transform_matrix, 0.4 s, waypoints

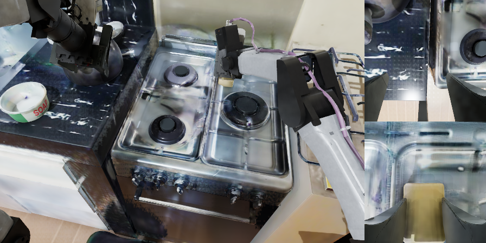R 648 -124 -49, 80 -11 -59, -14 -99 -1, 43. L 414 252 149, 55 -9 -83, -17 -99 -1, 79. Camera -80 8 548, 64 3 -77, 3 -100 -1
right matrix: 0.587 -0.139 0.798 0.648 -0.090 -0.990 -0.106 -0.124 0.805 -0.010 -0.593 -0.049; gripper: 0.043
left matrix: 0.817 -0.171 0.551 0.414 -0.146 -0.985 -0.089 0.252 0.558 -0.008 -0.830 0.149; gripper: 0.079

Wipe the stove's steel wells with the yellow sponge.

right matrix: 0.597 -0.120 0.793 0.640 -0.100 -0.992 -0.074 -0.135 0.796 -0.035 -0.605 -0.061; gripper: 0.031
left matrix: 0.816 -0.171 0.552 0.413 -0.148 -0.985 -0.088 0.252 0.558 -0.010 -0.829 0.149
